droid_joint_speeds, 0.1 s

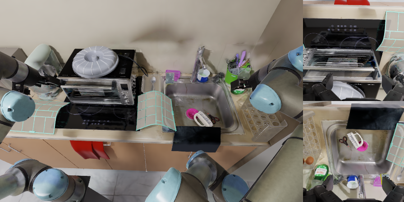R joints 46 -127 110 -95 -71 -41, 372 -438 578, 48 0 -88, -1 100 -1, 88. L joints 73 -127 112 -104 -83 -15, 371 443 573, 48 -1 -88, 0 100 -1, 87. Camera -126 -48 1101, 62 2 -78, 3 -100 0

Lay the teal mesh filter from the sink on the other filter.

[0.00, 0.00, 0.00, 0.00, 0.00, 0.00, 0.00, -0.96, -0.43, 0.49, -0.18, 0.64, -0.16, 0.09]
